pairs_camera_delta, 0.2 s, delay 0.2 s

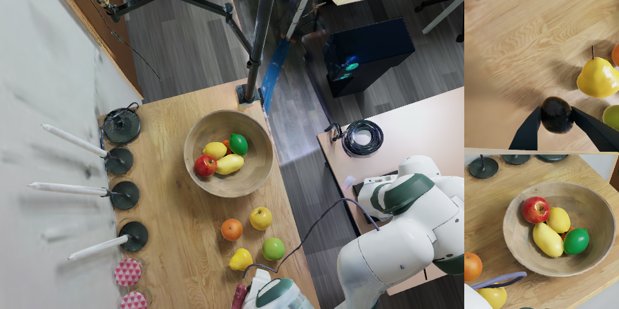R 72 476 986, 2 17 98, 26 -95 16, 60. Camera 1107, 0 -18 -98

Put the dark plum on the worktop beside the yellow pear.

position x=+2 y=+4 z=+17 rotation rx=-0.1 ry=-0.7 rz=-0.5 grip=-5
